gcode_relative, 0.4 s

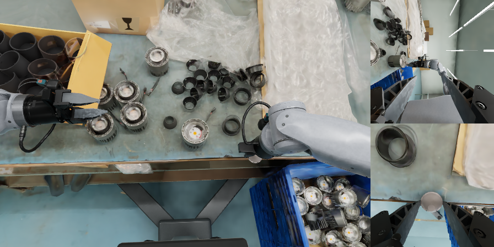R 284 -221 16, 1 2 -100, 1 -100 -2, 44. L 351 188 235, 0 -100 0, 0 0 100, 57. Camera 101 -1 777, 36 -1 -93, -4 -100 0

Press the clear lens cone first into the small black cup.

T1 G91 G1 X-1.2 Y16.8 Z50.6 A7.3 B-8.2 C7.4 S33.1
T2 G91 G1 X0.0 Y0.0 Z0.0 A0.0 B0.0 C0.0 S56.5
